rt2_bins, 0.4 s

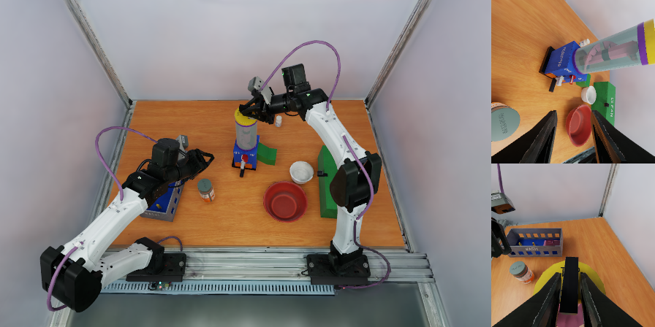R 422 -1 313, 16 89 -42, 98 -18 0, 18. L 282 128 234, 62 -55 -56, 9 -66 75, 37. Camera -160 -12 966, 51 2 -86, 1 -100 -1

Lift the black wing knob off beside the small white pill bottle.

0 127 128 128 128 128 130 205 128 128 128 128 128 128 151
